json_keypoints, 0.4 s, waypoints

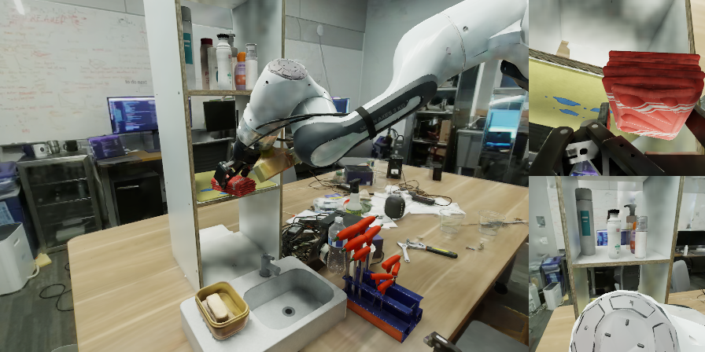R 686 108 382, 64 0 -77, -20 97 -16, 68. Camera 73 432 596, 79 -55 -28, -57 -82 0
{"arm": {"points": [609.6, 107.6, 473.8, 694.9, 65.1, 388.6, 677.7, 150.1, 374.4]}}

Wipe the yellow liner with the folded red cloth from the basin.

{"arm": {"points": [706.0, 107.1, 454.8, 787.1, 84.9, 365.9, 778.0, 130.8, 358.7]}}
